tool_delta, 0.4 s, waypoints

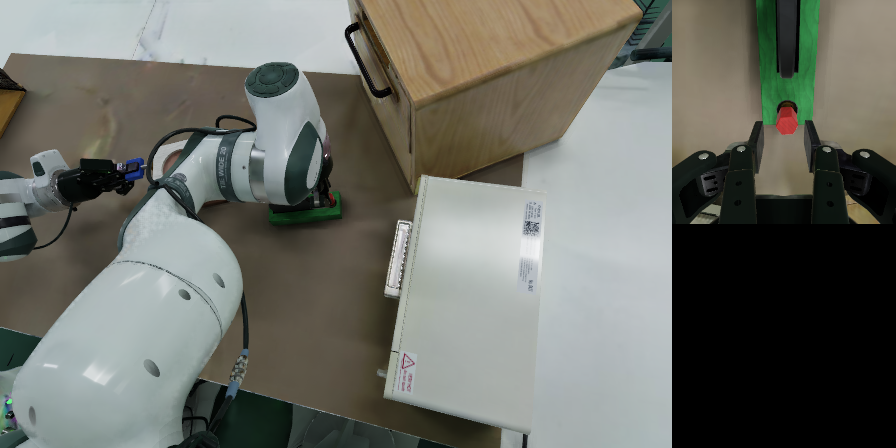R -154 714 328, -1 100 -2, -4 2 100, 36. L -568 665 396, 99 -2 17, -3 -100 1, 15. Camera 810, -17 93 34, 98 18 0

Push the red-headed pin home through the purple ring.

R500502536499500500501 L500500500500500500485
